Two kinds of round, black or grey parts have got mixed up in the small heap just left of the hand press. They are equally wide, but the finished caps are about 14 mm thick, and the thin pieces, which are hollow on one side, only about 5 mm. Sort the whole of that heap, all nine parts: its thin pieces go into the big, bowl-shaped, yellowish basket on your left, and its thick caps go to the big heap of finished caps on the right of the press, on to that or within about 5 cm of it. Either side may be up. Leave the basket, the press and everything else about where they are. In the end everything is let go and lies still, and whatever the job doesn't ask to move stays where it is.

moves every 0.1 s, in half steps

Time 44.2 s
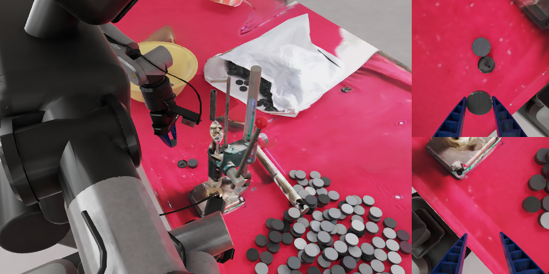C545 R503700346512590542596500473044e496596266 L473700439520598494468500405033e411615483

L496496512
L494490525502498500490
L493478560506496499490
L489470583509496497490
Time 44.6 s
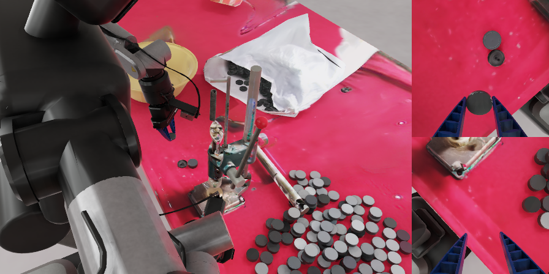C545 R503700346512590542596500473044e496596266 L472697448520598496469503405033e408609485

R492502511500492500506 L482462613513494496490
R484504522502486500506 L479456622513494496490
R468506548504470501500 L478456626512494498490
R455510566506456501500 L481460624512494498490
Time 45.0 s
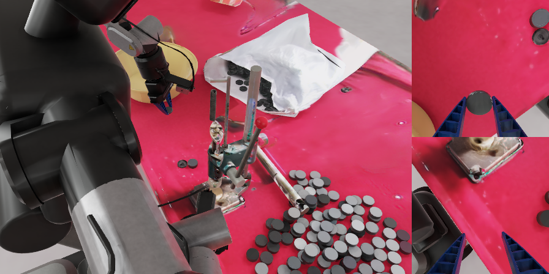C545 R497701353504589545600501490049e498601269 L468689472522597505472511405033e399592488

R450510589506458501500e518572541 L477466622513494496490
R448510599504462499500e514588553 L475470622513494496490
R448508609504474501500 L469480623512494498490
R453508608500486500500 L469488623512494498490
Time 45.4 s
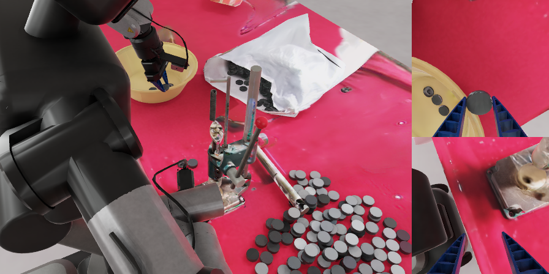C545 R486703372493589546599501513049e500618281 L463684497525596514475520405033e394579488

R454506610496498499500 L463498622510494500490e483482493
R456506613496506499500 L457506621510494500490
R458504611496508499500e464592612 L461512607510494498490
R461506605496510499500e460576613 L465516594508496499490
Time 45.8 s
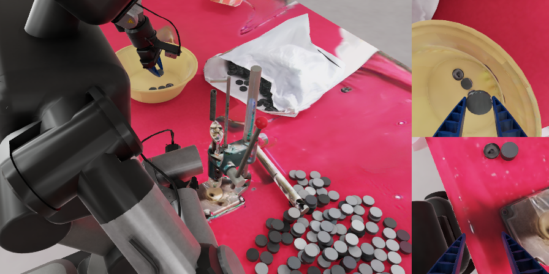C545 R478705394496591542600500509049e497637302 L456685520525594522478528407033e391578487

R473506597498518502500 L470526578504496501490
R482506588500520500500 L473534571504494499490
R497508583504530501500 L476542561504496499490
R508512578506538501500 L477548555504498499490
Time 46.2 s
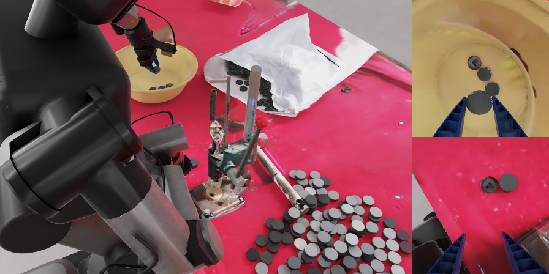C545 R476706413504590544599501490049e489645320 L450692534525593525479531407033e392586487

R522514564508544501500e478512553 L482558548
R530512555510546502500e487504543 L485564542502496498490
R543512549512546500500 L489572533
R543512547514550502500 L492574527
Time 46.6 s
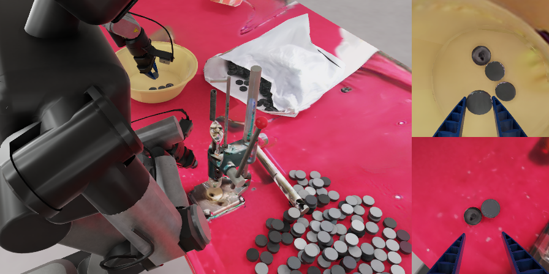C545 R483708424518586547589506455049e485647329 L447706543525593527480532407033e395599486

R534512532510538502500 L496558515
R527504524507520497500 L498538510
R516502513503508496500 L501516506500500500514
R508502503 L504502503500500500512
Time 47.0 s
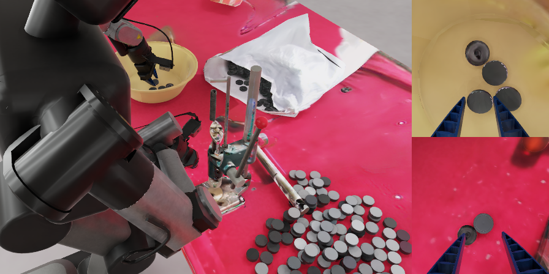C545 R487709428525584548582508443049e490644334 L446713544525593527480532407040e398607485

L504496503500500498508
Le495508495
hold
hold
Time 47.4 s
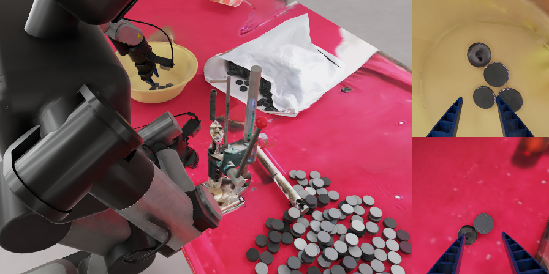C545 R487709428526584548582508443049e490644334 L447713544526593527481532407044e398607484

hold
hold
hold
hold
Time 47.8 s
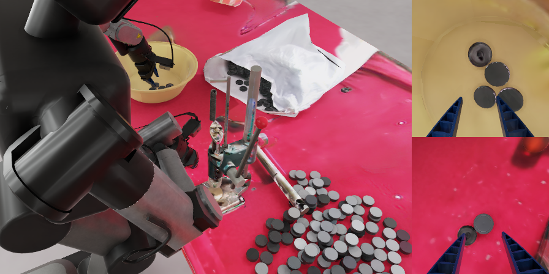C545 R487709428526584548582507443049e490644335 L447713545526593527481532407044e398607484

hold
hold
hold
R505512507500500500492 L503490496
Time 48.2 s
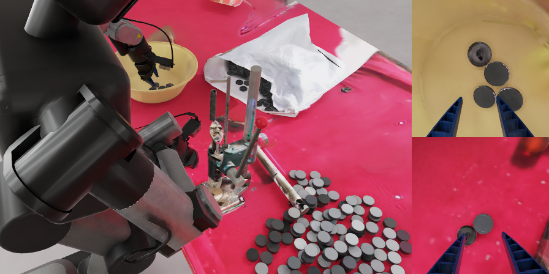C545 R487710428526584548582507443048e490644335 L447712544526593527481532407044e397606485

R508522513500500500492 L503476492
R511534522500500500495 L504448486
R514540528 L503430478
R511528518 L507424471
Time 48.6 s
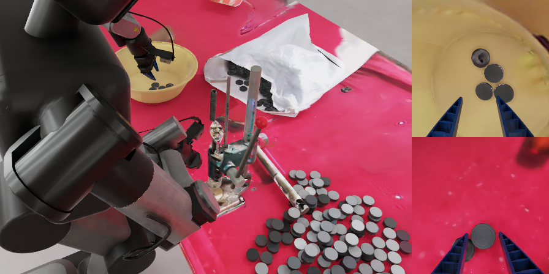C545 R490717432526584548582507443042e489644338 L449701540526593527482532407044e393596486

R505514509 L510428463497502504500
R499504506500500500480 L515438456495502503500
R499500504500500500479 L518446452493500503500
R499498504502500500488 L519458444491502503500
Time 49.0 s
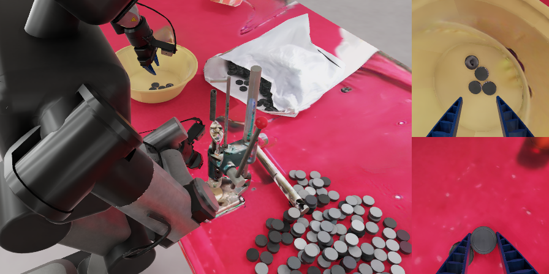C545 R490718433526584548582507443034e488644339 L451689530524594523480527406044e391584487

R498500502502500500488 L523464441490502502500
R500486500500500500488 L527476429487502504500
R500470500 L532482424487502504500
R499442504e493504491 L539486403481502503500
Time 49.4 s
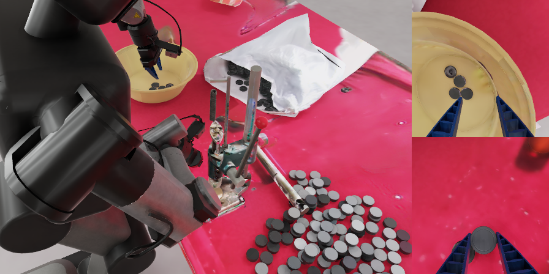C545 R490714433526584547582506443034e489643339 L456685515520597513479517404044e392581487

R500424502e493506491 L546488388477504505500
R495436503 L543492393479504505500e514538504
R495456503 L539492407483502503500e514540502
R500478502 L526494437488500502500
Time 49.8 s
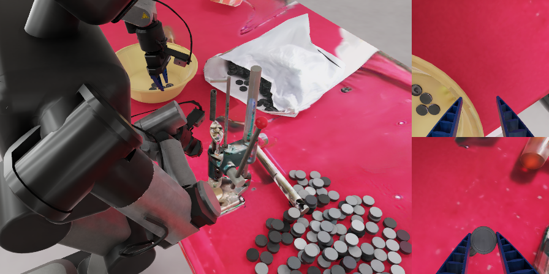C545 R490703433526584548582507443034e489644338 L463684494516599498477502403044e395587488

R499490504 L520494463492502501500
L510496485
L505498495
hold
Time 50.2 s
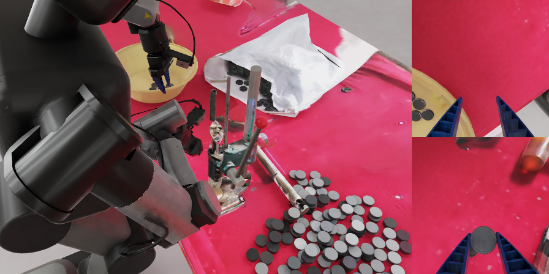C545 R490703433526584548582507443034e490643338 L465683491516599496476500403044e396588488

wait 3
R487502492498490500490
R476504484494482499490
R452508468488462498490
R432510459484446498490
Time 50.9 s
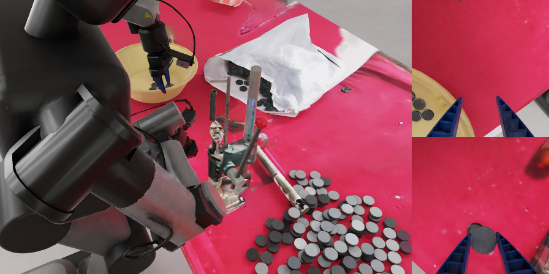C545 R482704429516587547592504461034e493642336 L465683491516599496477500403044e396588488

R437510452486448498490
R445508449488452498490
R463506442490458496490
R475504439494464497490e547472471
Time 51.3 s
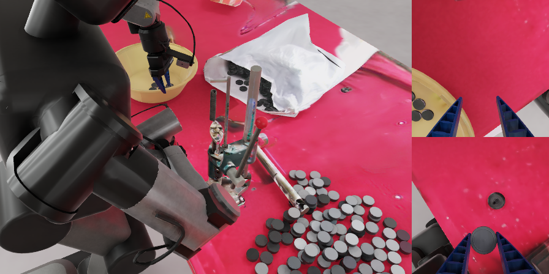C545 R471705418502590543600501493034e499639330 L465683491516599496477500403044e396588488

R492502432496472499490e549468457
R505500428498478498490
R523500421500484498490
R530500410502488500490
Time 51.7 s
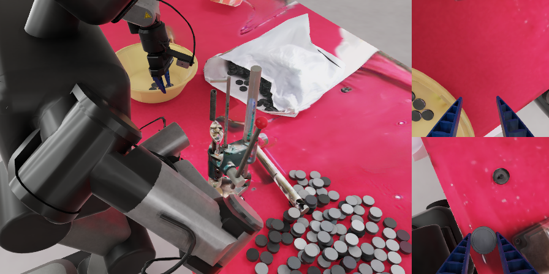C545 R473704403496590543600500509034e507632317 L465683491516599496477500403044e396588488

R543498395504490501490
R546496386506490501490
R553498381504492501490
R553500381502492500490e493412379
